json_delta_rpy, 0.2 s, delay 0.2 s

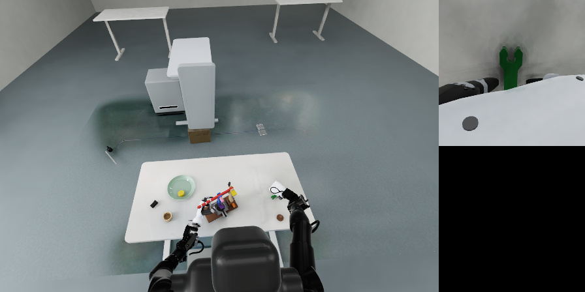R 524 -361 8, 0 -1 -100, 85 52 -1, 30, tips -27 115 186, -32 170 207, -38 125 157, -59 130 148, -79 136 140. L 446 61 137, 31 -90 29, 95 31 -7, 41, tips 10 111 197, 11 185 203, 23 127 151, 45 133 146, 66 138 140. Camera -45 34 1238, 65 -2 -76, -5 -100 -2

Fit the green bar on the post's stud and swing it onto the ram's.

{"right": {"position": {"x": 0.7, "y": 0.3, "z": -0.2}, "rotation": {"roll": -0.1, "pitch": -0.1, "yaw": 0.1}, "grip": 0.00, "thumb": {"thumb_x": 0.3, "thumb_y": 2.2, "thumb_z": -1.2}, "index": {"index_x": 0.0, "index_y": -3.8, "index_z": -1.1}}, "left": {"grip": 0.49}}
